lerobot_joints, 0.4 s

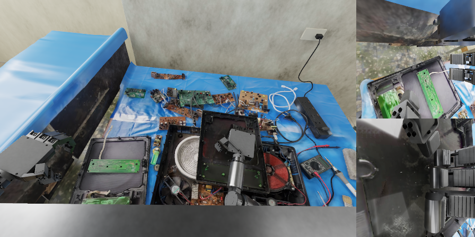R joints -107 137 -80 71 165 -47 -27, 460 -220 84, 33 17 -93, -65 75 -9, 0, tips -62 -85 119, -59 -90 114, -31 -92 92, -6 -90 64. L joints -136 -19 34 119 -103 72 -122, 296 415 215, -5 0 -100, 98 19 -5, 78, tips -58 69 138, -74 156 130, -52 182 130, -11 105 32. Torso joints 17. Base. Camera 59 0 761, 62 1 -78, 1 -100 -1
{"right_j1.pos": -106.9, "right_j2.pos": 136.6, "right_j3.pos": -80.1, "right_j4.pos": 71.3, "right_j5.pos": 165.4, "right_j6.pos": -46.9, "right_j7.pos": -27.4, "right_grip.pos": 0, "right_thumb_x.pos": -62.3, "right_thumb_y.pos": -84.5, "right_thumb_z.pos": 119.1, "right_index_x.pos": -58.5, "right_index_y.pos": -90.3, "right_index_z.pos": 113.8, "right_middle_x.pos": -31.4, "right_middle_y.pos": -91.7, "right_middle_z.pos": 91.9, "right_ring_x.pos": -5.6, "right_ring_y.pos": -90.1, "right_ring_z.pos": 64.1, "left_j1.pos": -135.8, "left_j2.pos": -18.9, "left_j3.pos": 34.1, "left_j4.pos": 118.8, "left_j5.pos": -102.5, "left_j6.pos": 71.7, "left_j7.pos": -122.0, "left_grip.pos": 60, "left_thumb_x.pos": -58.4, "left_thumb_y.pos": 69.1, "left_thumb_z.pos": 138.0, "left_index_x.pos": -74.2, "left_index_y.pos": 156.1, "left_index_z.pos": 129.6, "left_middle_x.pos": -52.3, "left_middle_y.pos": 182.0, "left_middle_z.pos": 129.8, "left_ring_x.pos": -11.1, "left_ring_y.pos": 104.7, "left_ring_z.pos": 32.1, "t1.pos": 17.5, "forward.pos": 0.0, "left.pos": 0.0, "turn_left.pos": 0.0}

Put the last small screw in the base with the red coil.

{"right_j1.pos": -105.8, "right_j2.pos": 136.6, "right_j3.pos": -79.3, "right_j4.pos": 71.1, "right_j5.pos": 165.4, "right_j6.pos": -46.5, "right_j7.pos": -27.4, "right_grip.pos": 0, "right_thumb_x.pos": -62.1, "right_thumb_y.pos": -84.4, "right_thumb_z.pos": 119.1, "right_index_x.pos": -58.4, "right_index_y.pos": -90.0, "right_index_z.pos": 113.4, "right_middle_x.pos": -31.4, "right_middle_y.pos": -91.3, "right_middle_z.pos": 91.1, "right_ring_x.pos": -5.6, "right_ring_y.pos": -90.0, "right_ring_z.pos": 63.8, "left_j1.pos": -135.8, "left_j2.pos": -18.9, "left_j3.pos": 34.1, "left_j4.pos": 118.8, "left_j5.pos": -102.5, "left_j6.pos": 71.7, "left_j7.pos": -122.0, "left_grip.pos": 61, "left_thumb_x.pos": -58.1, "left_thumb_y.pos": 69.4, "left_thumb_z.pos": 137.7, "left_index_x.pos": -73.8, "left_index_y.pos": 155.3, "left_index_z.pos": 129.5, "left_middle_x.pos": -51.9, "left_middle_y.pos": 181.2, "left_middle_z.pos": 129.9, "left_ring_x.pos": -11.0, "left_ring_y.pos": 104.7, "left_ring_z.pos": 32.3, "t1.pos": 17.5, "forward.pos": -0.1, "left.pos": -0.1, "turn_left.pos": 0.0}
